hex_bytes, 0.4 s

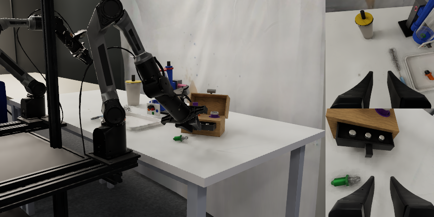R 107 288 1083, 56 69 46, 81 -35 -46, 26. L -340 101 1543, 53 74 41, 59 3 -80, 25. Camera 349, 0 20 98, 100 0 0

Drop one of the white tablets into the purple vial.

83E96C7F579B4FC823BF0800800800800800800BD6
